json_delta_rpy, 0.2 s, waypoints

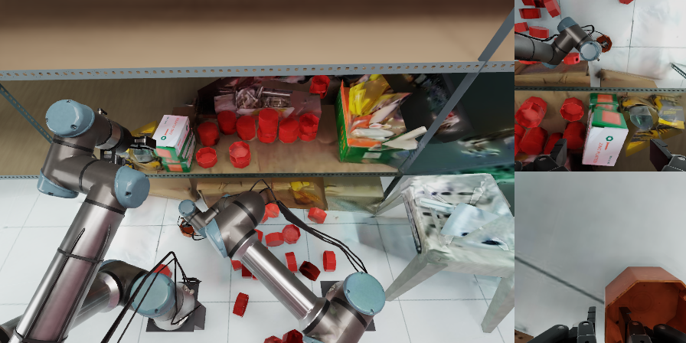R 465 353 33, 20 10 -98, -47 88 -1, 27. L 380 365 780, 48 1 -88, -1 100 1, 87. Camera -160 -20 1424, 57 2 -82, 0 -100 -3

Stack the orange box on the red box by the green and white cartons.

{"right": {"position": {"x": -0.1, "y": 0.9, "z": -4.0}, "rotation": {"roll": 0.2, "pitch": 0.1, "yaw": 0.0}, "grip": 0.30}}
